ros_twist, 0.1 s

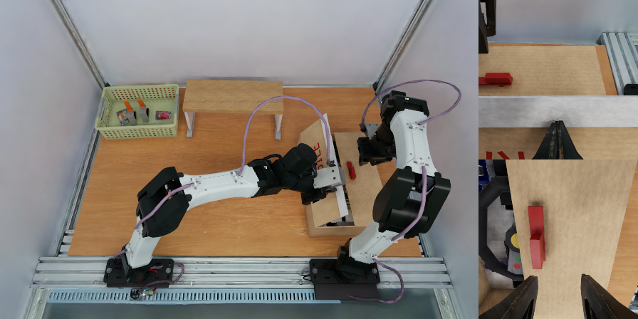R 285 -378 169, -2 2 -100, 2 -100 -2, 33. L 186 -252 190, 1 -86 -51, -100 -2 0, 0. Camera -167 3 961, 50 0 -86, 0 -100 0

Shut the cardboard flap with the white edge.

right_twist: {linear: {x: 0.000, y: 0.000, z: 0.000}, angular: {x: 0.00, y: 0.00, z: 0.00}}
right_gripper: {position: 0.034}
left_twist: {linear: {x: 0.004, y: -0.076, z: -0.091}, angular: {x: 0.20, y: 0.04, z: 0.01}}
left_gripper: {position: 0.000}
